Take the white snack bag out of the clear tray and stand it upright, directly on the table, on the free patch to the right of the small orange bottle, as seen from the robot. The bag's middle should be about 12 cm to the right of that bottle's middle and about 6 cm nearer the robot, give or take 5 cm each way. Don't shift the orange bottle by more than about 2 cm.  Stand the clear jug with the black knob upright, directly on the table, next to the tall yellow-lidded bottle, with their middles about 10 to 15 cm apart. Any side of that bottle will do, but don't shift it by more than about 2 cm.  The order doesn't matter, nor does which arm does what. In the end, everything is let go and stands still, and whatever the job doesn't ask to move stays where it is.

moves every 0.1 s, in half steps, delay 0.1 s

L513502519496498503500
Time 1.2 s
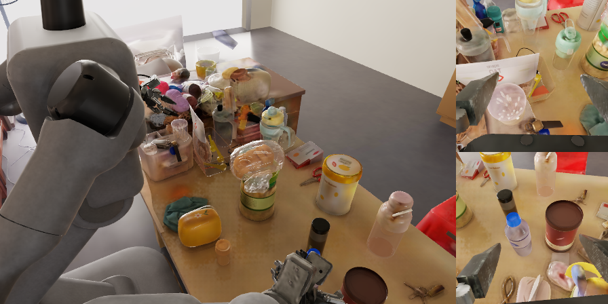C536 R546646343551561561577499436089e418607295 L454644514582556516518502402088e329608439

L524504538491496505500
L536500555491494505500e513528603
L538502560490494507500e491486637
L537506557489496508495
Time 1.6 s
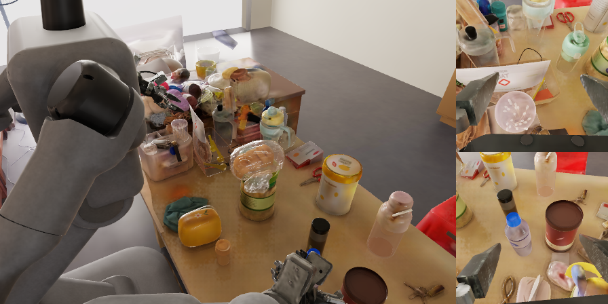C536 R546646343551561561577499436089e418607295 L459644522579559515521497402088e330610453

L533510557489496508495
L530514558489494510495
L529514560489494510500e515430633
L531510561489496508500e525438620
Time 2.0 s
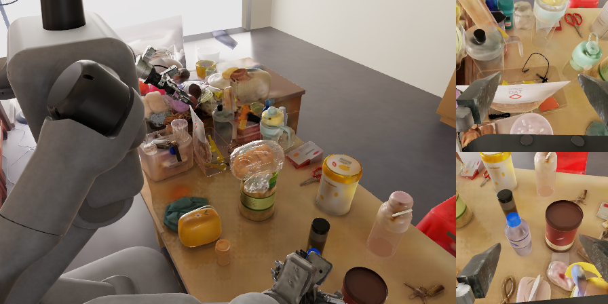C536 R546646343551561561577499436089e418607295 L467645533576564513525489404084e329600482

L533510562489494508500
L534508564489494508500
L535506563489494508500e545446592
L533508566491492509494e548432591
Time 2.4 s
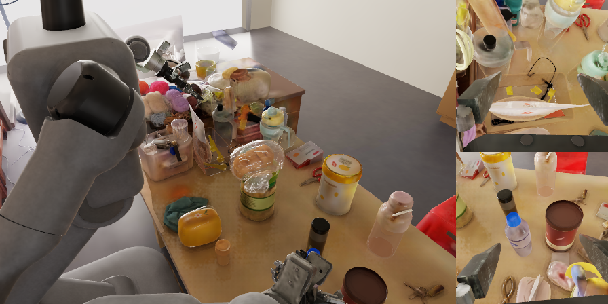C536 R546646343551561561577499436089e418607295 L474646544572568510529482406083e336589503

L534508564491494509494
L532508564489494508493
L532506568489492508500
L531508570491492509500e626260594
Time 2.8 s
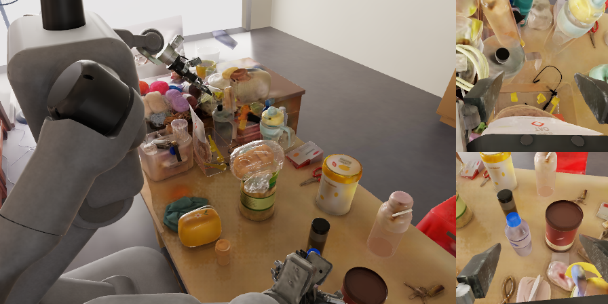C536 R546646343551561561577499436089e418607295 L482647555568573506534475409077e348573520

L528508573493492510500e642262578
L512522545499498513500e607364541
L506526534496498509500
L510514531491496505500
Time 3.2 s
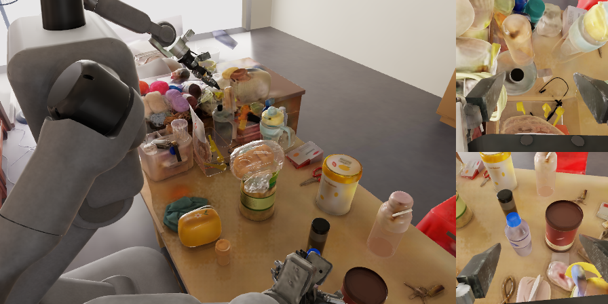C536 R546646343551561561577499436089e418607295 L487648565565576505539472412075e368542532

L521502541496496505500
L512504530
L508506521498498504495
L507504519496498503495
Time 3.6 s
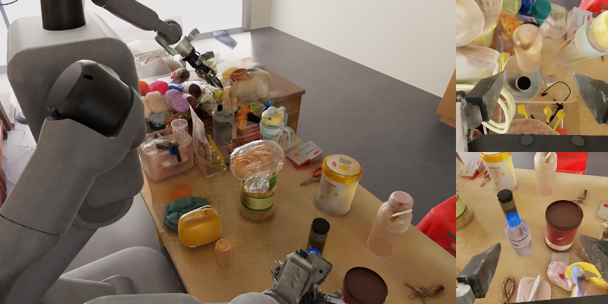C536 R546646343551561561577499436089e418607295 L491648571563577503541470414075e377538534

L508504517
L506504516498498504500
L506504511
L507500512497500501500
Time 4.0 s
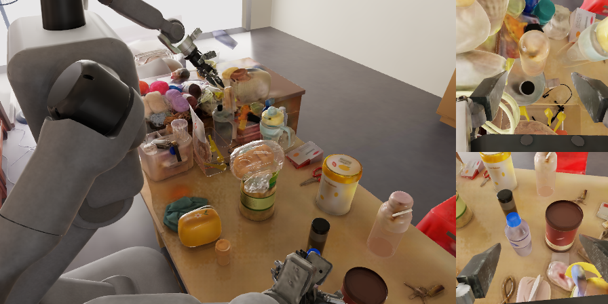C536 R546646343551561561577499436089e418607295 L492649574562578503543469415071e381537535

L506502511
L503504512499498502500
L502502505e518490500
Le513490500
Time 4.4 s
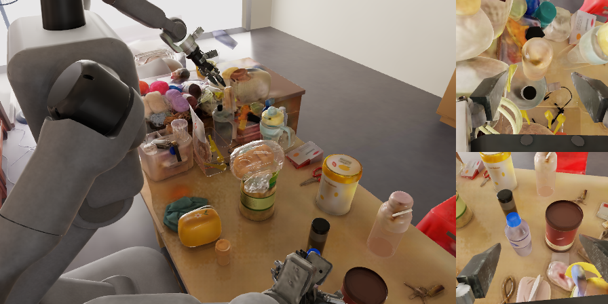C536 R546646343551561561577499436089e418607295 L493649576562579502543468416071e384536535

hold
hold
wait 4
L511516501
L522534501
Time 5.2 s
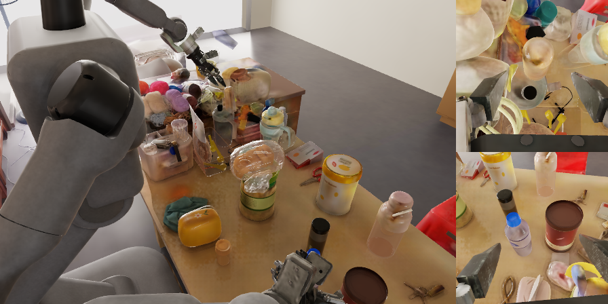C536 R546646343551561561577499436089e418607295 L494649576562579502544468416071e387535535

L527550499499502502495
L526556501499502502495
L528556502499500502494
L526558501
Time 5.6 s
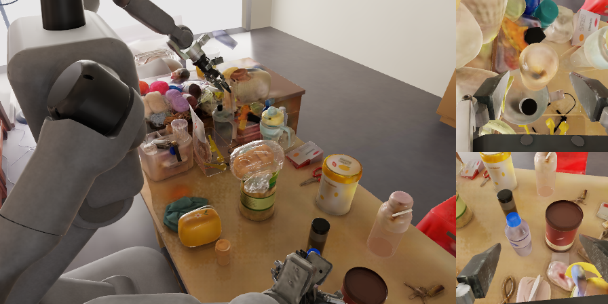C536 R546646343551561561577499436089e418607295 L500658576562579501543468416067e396538537

L522546499
L513540501
L501526503501500503460
L494514504501500503460
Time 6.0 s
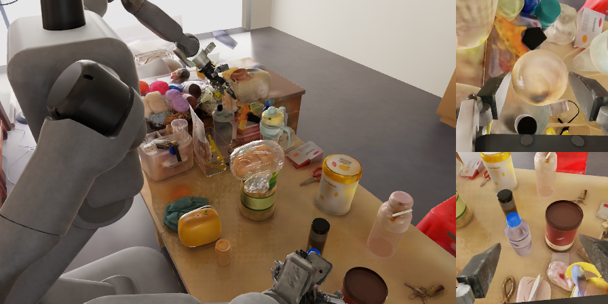C536 R546646343551561561577499436089e418607295 L505665576562579501543468416060e405542538

L495506502499500502460
L497504501500500500460
L497504501500500500460
L497504501500500500460
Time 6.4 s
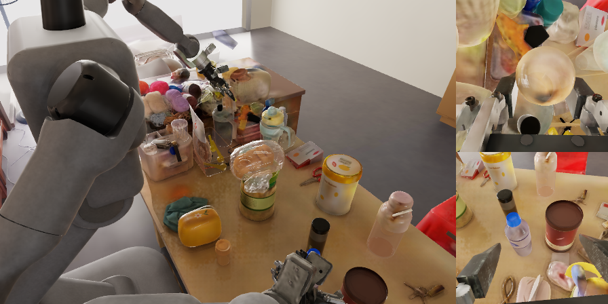C536 R546646343551561561577499436089e418607295 L505666576561579501543468416044e405542538

L497504501
L497504501
L500488496
L504474491
L511452485
L517442482
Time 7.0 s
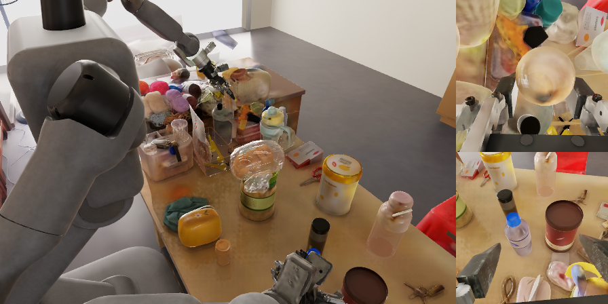C536 R546646343551561561577499436089e418607295 L505663575561579501543468416044e404541537

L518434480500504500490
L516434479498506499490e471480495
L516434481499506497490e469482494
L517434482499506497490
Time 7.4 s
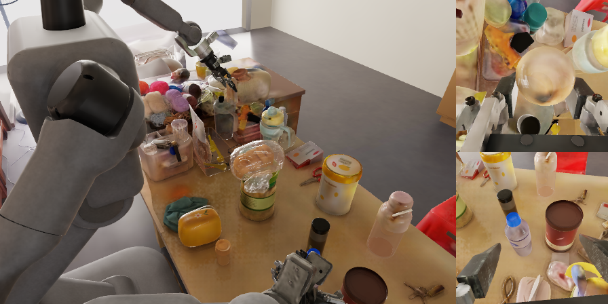C536 R546646343551561561577499436089e418607295 L507652572560580499541468415044e400536536

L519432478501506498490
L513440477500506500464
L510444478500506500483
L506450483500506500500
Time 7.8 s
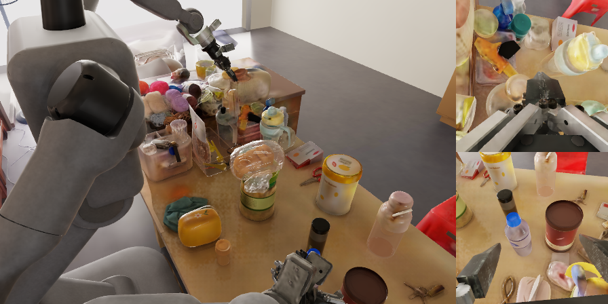C536 R546646343551561561577499436089e418607295 L510639568561579497538468413000e396531535

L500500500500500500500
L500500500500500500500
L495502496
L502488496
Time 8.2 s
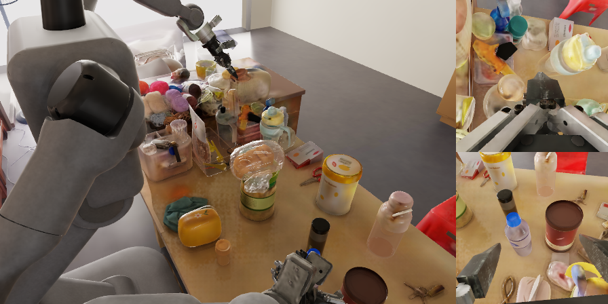C536 R546646343551561561577499436089e418607295 L511636568561579497537468413000e396530535

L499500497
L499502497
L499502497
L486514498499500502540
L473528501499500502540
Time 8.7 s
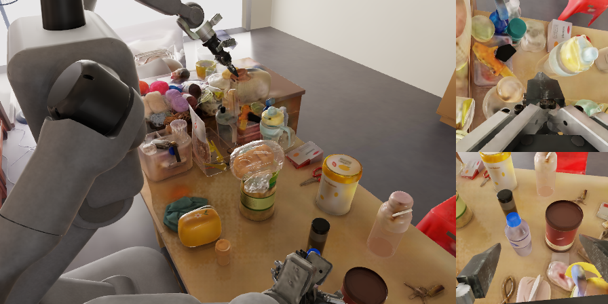C536 R546646343551561561577499436089e418607295 L511635568561579497536469412003e395530535

L463538503499500502540
L463540503497502501540
L478526499497502501532e503496499
L479524503499500502521e505492498
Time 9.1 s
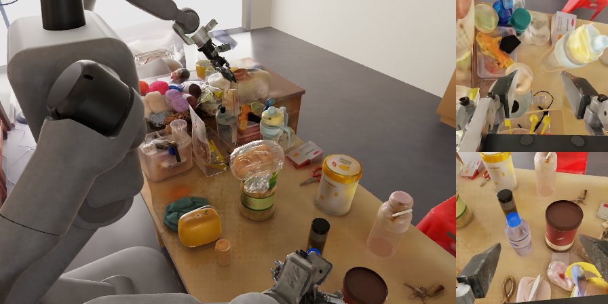C536 R546646343551561561577499436089e418607295 L505641568561579496536468412055e393532535

L480520504502500501509
L479520503
L485514499
L487512499
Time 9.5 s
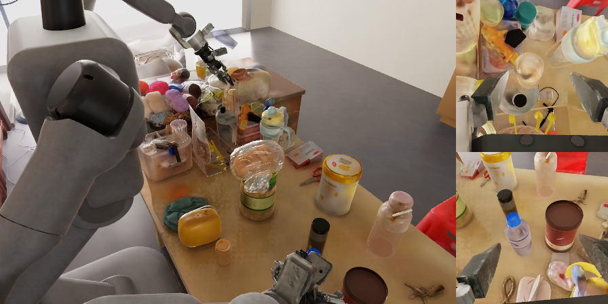C536 R546646343551561561577499436089e418607295 L502645569560580496536469412070e393531535

L487514499
L485516499e507496499
L487514499e509494500
L489510499
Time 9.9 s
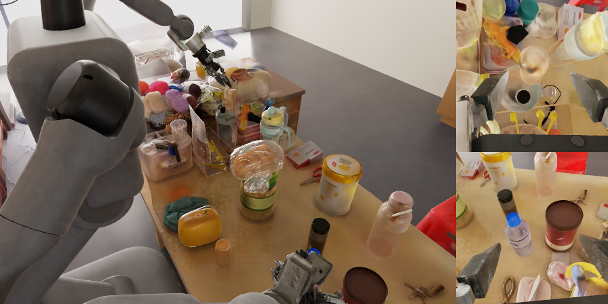C536 R546646343551561561577499436089e418607295 L500647569560580496536468412070e393532535

L492508498
L492508498
L494506499
L496504498
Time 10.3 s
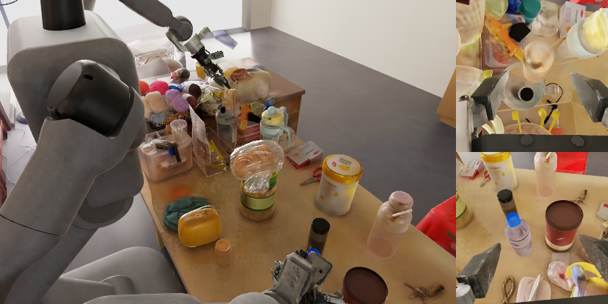C536 R546646343551561561577499436089e418607295 L499648570560580496536469412070e393531535

L496504498
L496504498
L496504498
hold
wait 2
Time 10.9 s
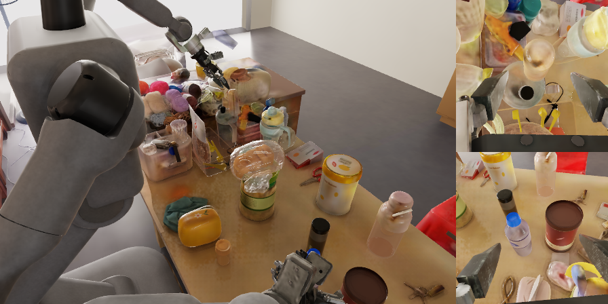C536 R546646343551561561577499436089e418607295 L498649569560580496536468412070e393532535

hold
L510516498499502502500
L521534497
L529546498499502502496
L531550499
L531550499500502504494
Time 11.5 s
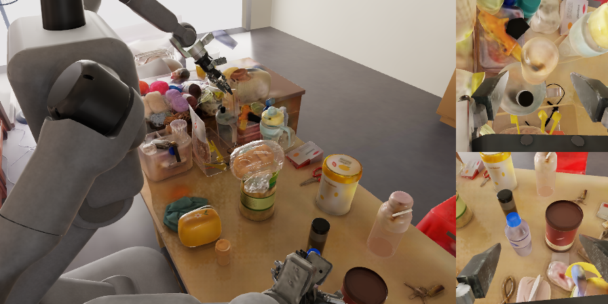C536 R546646343551561561577499436089e418607295 L502656568560580494535468412069e400534536

L532550497
L529538498
L520532500
L513514501500502500460
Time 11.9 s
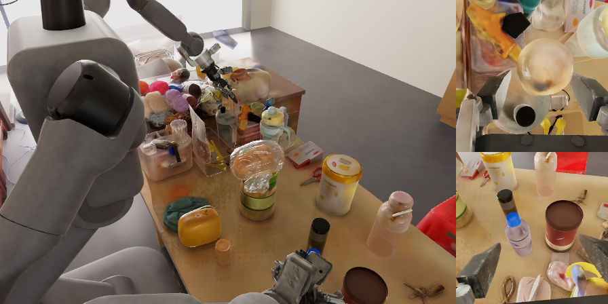C536 R546646343551561561577499436089e418607295 L507665568558581494535468412064e409539537

L508502502500502500460
L505496504500500500460
L505496503500500500460
L504496502500500500460
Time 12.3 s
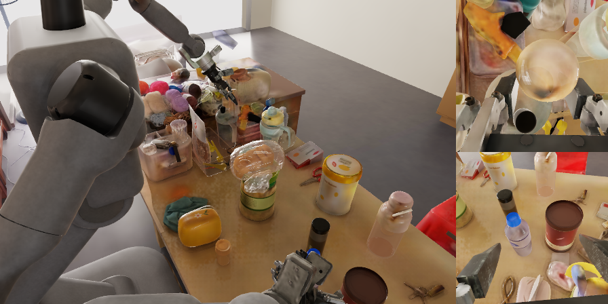C536 R546646343551561561577499436089e418607295 L508666568558581493534468412044e411540537

L504496500500500500460
L504496500
L504496502
L504478500
L506458501
L511432501501498498490
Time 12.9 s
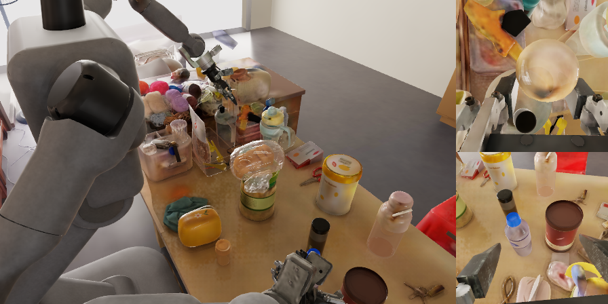C536 R546646343551561561577499436089e418607295 L507665567557582493535468412044e410539537

L513420501e458468496
L512418497e456470495
L515416496500498496490
L515414496
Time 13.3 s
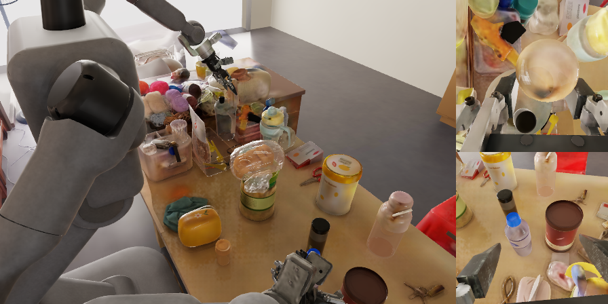C536 R546646343551561561577499436089e418607295 L507652568556582494536469412044e404534536

L512416497502498496490
L509422500
L510426498499498497490e488458483
L509452500e499468488
